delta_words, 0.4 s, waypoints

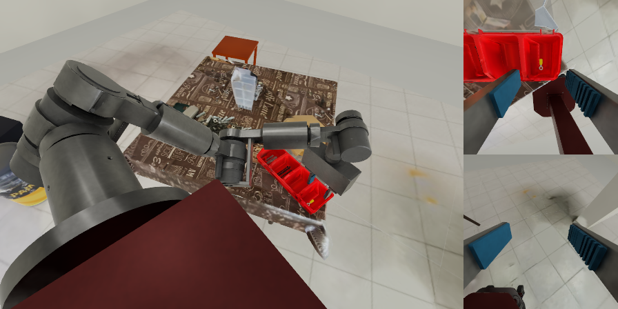R 660 655 -56, 59 68 43, 59 0 -81, 74. L 280 625 346, 11 99 2, 58 -5 -81, 58. Base. Head 52 53. Camera 747, 0 79 61, 100 0 0

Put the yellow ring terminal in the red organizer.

R right 0 L left 42 up 28 near 11 tipaway 0 open 16 B500500500 E499500
